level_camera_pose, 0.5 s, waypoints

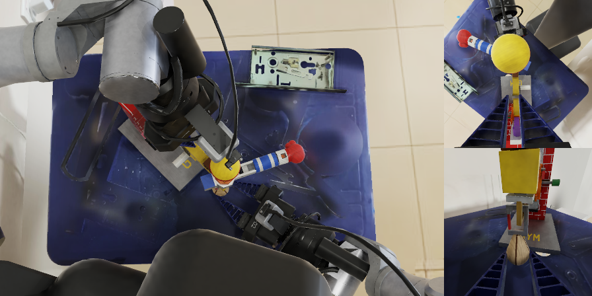R 3 1105 121, -84 13 52, 53 0 85, 33. L -40 854 173, 25 94 -24, -72 1 -70, 17. Camera 1166, 0 98 18, 100 0 0
R501776280416513552553500585033 L490713293525594476428501430017

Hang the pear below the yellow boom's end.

R502778281415513552552499585000 L490713293525594476428501430016
